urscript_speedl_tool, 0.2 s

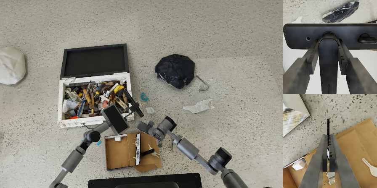R -1 1330 455, -23 90 38, 86 37 -35, 2. L -62 1236 546, 72 31 63, -56 -29 78, 22. Camera 1428, -1 89 46, 100 1 0

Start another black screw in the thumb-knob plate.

speedl(in_tool([0.024, -0.120, -0.076, 0.41, 0.12, 0.77]), a=5) # right
rq_move(255) # right
speedl(in_tool([0.000, 0.000, 0.000, 0.00, 0.00, 0.00]), a=5) # left
rq_move(255) # left
